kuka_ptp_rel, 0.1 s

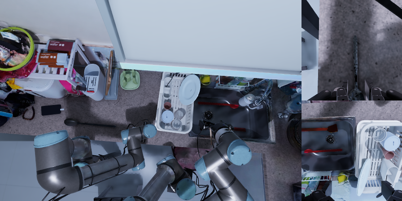R joints 46 -126 111 -95 -70 -41, 377 -357 614, 46 3 -89, -2 100 2, 88. L joints 22 -82 127 -125 -86 21, 287 -1 241, 0 18 -98, 100 2 0, 34. Camera 231 -67 1472, 23 3 -97, 14 -99 0

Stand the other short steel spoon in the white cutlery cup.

L: PTP_REL {A1 0.03, A2 0.33, A3 0.09, A4 -0.39, A5 0.01, A6 0.02}
L: GRIP(34.0)
